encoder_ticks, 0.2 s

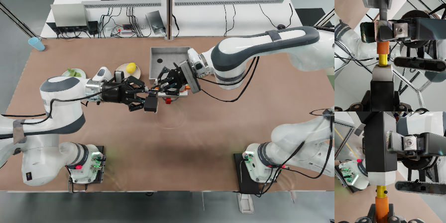R joints -37 40 105 -131 52 165 -145, 243 74 415, -29 90 -34, 61 45 66, 15. L joints -76 -46 20 -160 -113 142 4, 178 78 478, -13 -99 -1, 65 -9 75, 28. Camera -54 20 937, 35 1 -94, -1 -100 -1
1628,2501,3246,554,2644,3921,400,15,1183,1530,2271,230,767,3669,2088,28

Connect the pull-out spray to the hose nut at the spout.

1628,2502,3246,554,2644,3921,400,0,1182,1555,2289,238,777,3650,2096,0
